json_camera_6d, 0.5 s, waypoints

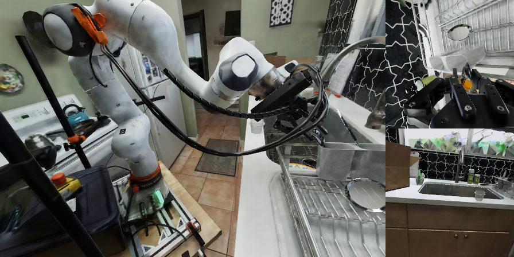R 342 13 426, 70 71 -3, -53 55 65, 33. Camera 410, -13 -89 -44
{"arm": {"position": [0.342, 0.013, 0.426], "rotation": [-0.477, 0.443, -0.759, -0.525, 0.549, 0.651], "gripper": 0.033}}

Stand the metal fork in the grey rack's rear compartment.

{"arm": {"position": [0.344, 0.013, 0.427], "rotation": [-0.478, 0.443, -0.758, -0.525, 0.548, 0.651], "gripper": 0.033}}
